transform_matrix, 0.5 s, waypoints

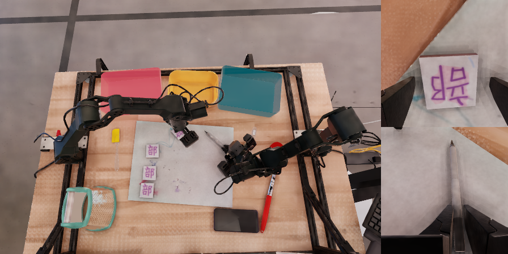R 16 -138 15, 55 54 -64, 70 -71 1, 8. L 93 42 21, 0 -1 -100, -82 -58 0, 70. Camera -220 -9 972, 33 1 -94, -3 -100 -2
right matrix: 0.450 0.704 0.550 0.016 0.452 -0.710 0.539 -0.138 0.770 0.006 -0.638 0.015; gripper: 0.008
left matrix: 0.579 -0.816 0.003 0.093 -0.816 -0.579 -0.011 0.042 0.010 0.004 -1.000 0.021; gripper: 0.070

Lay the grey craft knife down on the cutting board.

right gripper: 0.000
left matrix: 0.635 -0.772 -0.004 0.093 -0.772 -0.635 -0.001 0.042 -0.001 0.004 -1.000 0.018; gripper: 0.061
